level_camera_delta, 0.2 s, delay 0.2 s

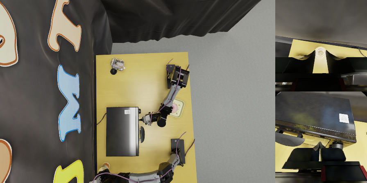R 17 1234 -83, -94 27 -21, -22 -4 97, 0. L -260 1176 -457, -82 55 -16, -19 -1 98, 38. Camera 1384, 0 99 11, 100 0 0

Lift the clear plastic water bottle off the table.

R496486495496501501500 L500499499500500500490
